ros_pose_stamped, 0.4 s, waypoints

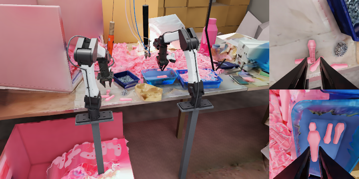R 402 -220 88, 17 -7 -98, -98 -8 -16, 23. L 256 208 67, 17 -11 -98, -17 -98 8, 33. Camera -950 274 727, 85 -18 -50, -20 -98 0
right_pose: {position: {x: 0.4025, y: -0.2199, z: 0.0883}, orientation: {x: -0.730, y: 0.677, z: -0.084, w: 0.033}}
right_gripper: {position: 0.0229}
left_pose: {position: {x: 0.2560, y: 0.2076, z: 0.0674}, orientation: {x: 0.991, y: -0.082, z: 0.091, w: 0.050}}
left_gripper: {position: 0.0329}

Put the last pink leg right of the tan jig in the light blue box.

right_pose: {position: {x: 0.4039, y: -0.2276, z: 0.0870}, orientation: {x: -0.698, y: 0.710, z: -0.091, w: 0.025}}
right_gripper: {position: 0.0000}
left_pose: {position: {x: 0.2546, y: 0.2092, z: 0.0687}, orientation: {x: 0.992, y: -0.072, z: 0.089, w: 0.047}}
left_gripper: {position: 0.0331}
